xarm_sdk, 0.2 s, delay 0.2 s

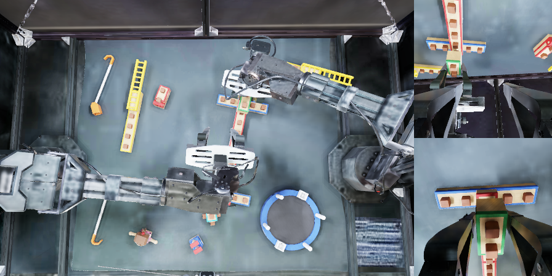R 209 -114 78, 0 -1 -100, -24 -97 1, 31. L 90 -34 183, 61 -3 -79, 7 100 2, 49. Camera 0 -7 853, 11 1 -99, 0 -100 -1
right.set_servo_cartesian([209.1, -114.2, 77.9, 179.5, -0.3, -13.6])
right.set_gripper_position(418)
left.set_servo_cartesian([90.1, -33.9, 183.1, 178.5, 37.6, 174.8])
left.set_gripper_position(670)

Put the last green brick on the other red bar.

right.set_servo_cartesian([203.5, -112.4, 75.5, 179.3, -0.6, -12.5])
right.set_gripper_position(0)
left.set_servo_cartesian([90.1, -34.0, 183.2, 178.6, 37.6, 174.8])
left.set_gripper_position(687)
